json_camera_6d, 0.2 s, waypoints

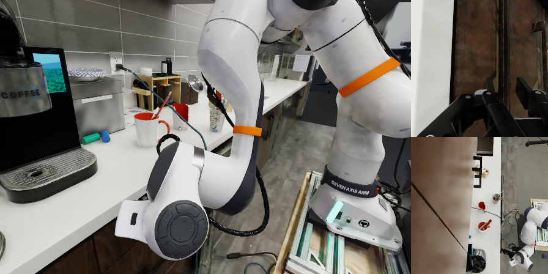R -141 225 559, -32 31 89, 59 80 -6, 32. Camera 554, 9 -91 -40
{"arm": {"position": [-0.141, 0.225, 0.559], "rotation": [0.738, -0.510, 0.442, 0.593, 0.803, -0.064], "gripper": 0.032}}

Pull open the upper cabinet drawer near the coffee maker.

{"arm": {"position": [-0.148, 0.236, 0.571], "rotation": [0.739, -0.487, 0.467, 0.588, 0.803, -0.093], "gripper": 0.032}}
